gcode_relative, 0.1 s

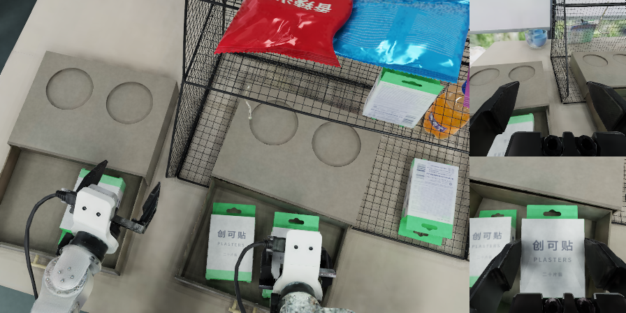R 268 -27 57, 71 12 -69, 16 -99 0, 72. L 292 231 140, 97 -13 -21, -13 -99 -1, 81. Camera 73 16 934, 34 9 -94, 26 -97 0

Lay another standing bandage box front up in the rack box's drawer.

T1 G91 G1 X0.0 Y0.0 Z0.0 A0.0 B0.0 C0.0 S65.7
T2 G91 G1 X0.0 Y0.0 Z0.0 A0.0 B0.0 C0.0 S82.0
